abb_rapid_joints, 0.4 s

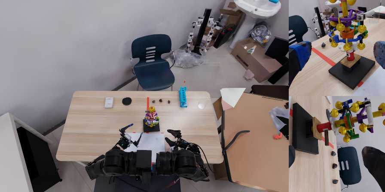R joints -3 29 -16 54 -48 -25 65, 252 -122 115, 56 82 -9, 31 -10 95, 80. L joints 3 -41 47 77 -21 3 -51, 268 82 176, 75 -65 11, -63 -76 -18, 80. Camera -139 9 1249, 53 2 -85, 1 -100 -2
T_ROB_R: MoveAbsJ [-3.5,29.4,-15.7,54.2,-48.0,-25.2,64.6], vmax, fine, tool0;
T_ROB_R: g_MoveTo 79.6;
T_ROB_L: MoveAbsJ [3.1,-40.8,46.6,76.5,-20.6,3.0,-50.7], vmax, fine, tool0;
T_ROB_L: g_MoveTo 79.7;

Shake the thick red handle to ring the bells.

T_ROB_R: g_MoveTo 80.2;
T_ROB_L: MoveAbsJ [8.0,-43.4,41.7,78.6,-18.7,4.8,-61.4], vmax, fine, tool0;
T_ROB_L: g_MoveTo 80.3;
